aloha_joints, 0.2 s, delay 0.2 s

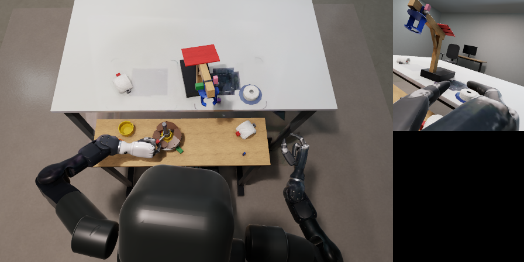R joints 8 -49 20 -10 32 -21 -39, 381 -377 145, 78 61 15, 58 -79 22, 22, tips -1 91 168, 6 137 173, -6 102 117, -26 105 118, -44 107 116. L joints -36 51 -64 9 122 6 53, 388 143 4, 67 -57 -48, -64 -76 1, 13, tips -6 86 180, -5 125 182, 9 98 122, 27 101 123, 45 104 119. Camera 12 -37 1085, 37 1 -93, 4 -100 0
[-0.634, 0.897, -1.126, 0.155, 2.123, 0.099, 0.927, 0.14, -0.006, 0.086, 0.180, -0.005, 0.125, 0.182, 0.009, 0.098, 0.122, 0.027, 0.101, 0.123, 0.045, 0.104, 0.119, 0.143, -0.862, 0.352, -0.168, 0.553, -0.375, -0.681, 0.24, -0.001, 0.091, 0.168, 0.006, 0.137, 0.173, -0.006, 0.102, 0.117, -0.026, 0.105, 0.118, -0.044, 0.107, 0.116]

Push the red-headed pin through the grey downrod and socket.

[-0.648, 0.874, -1.123, 0.176, 2.125, 0.095, 0.919, 0.00, -0.006, 0.086, 0.180, -0.005, 0.125, 0.182, 0.009, 0.098, 0.122, 0.027, 0.101, 0.123, 0.045, 0.104, 0.119, 0.143, -0.862, 0.352, -0.168, 0.553, -0.375, -0.681, 0.29, -0.001, 0.091, 0.168, 0.006, 0.136, 0.173, -0.006, 0.102, 0.117, -0.026, 0.105, 0.118, -0.044, 0.107, 0.116]
